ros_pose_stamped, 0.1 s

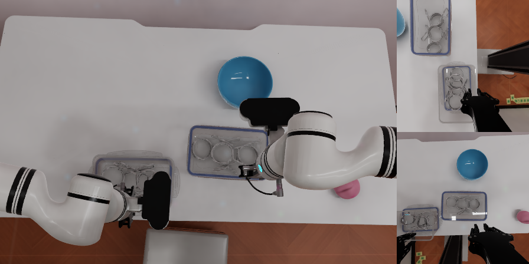R 248 -153 144, 0 0 -100, 2 -100 0, 23. L 175 127 71, 1 0 -100, -100 3 -1, 25. Camera 160 -8 846, 25 -2 -97, 2 -100 3
right_pose: {position: {x: 0.2482, y: -0.1529, z: 0.1438}, orientation: {x: -1.000, y: -0.011, z: -0.001, w: 0.002}}
right_gripper: {position: 0.0233}
left_pose: {position: {x: 0.1752, y: 0.1273, z: 0.0706}, orientation: {x: -0.698, y: 0.716, z: -0.002, w: 0.004}}
left_gripper: {position: 0.0248}

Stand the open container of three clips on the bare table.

right_pose: {position: {x: 0.2482, y: -0.1527, z: 0.1438}, orientation: {x: -1.000, y: -0.011, z: -0.001, w: 0.002}}
right_gripper: {position: 0.0244}
left_pose: {position: {x: 0.1747, y: 0.1263, z: 0.0673}, orientation: {x: -0.698, y: 0.717, z: 0.000, w: 0.000}}
left_gripper: {position: 0.0000}
